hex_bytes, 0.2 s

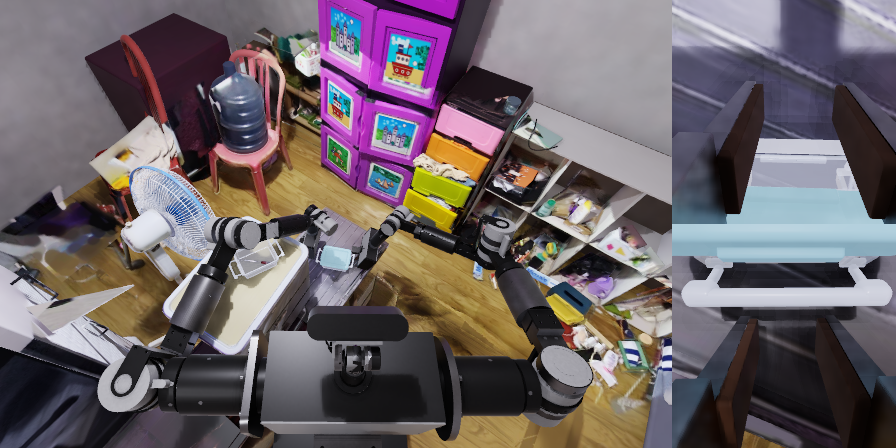R 106 1297 697, -31 95 6, 19 0 98, 22. L -74 1293 733, -1 100 1, 19 0 98, 27. Camera 1333, 1 83 56, 100 -1 0

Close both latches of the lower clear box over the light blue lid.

8368007DE800800800B247D67FC7C88027F87FFA02
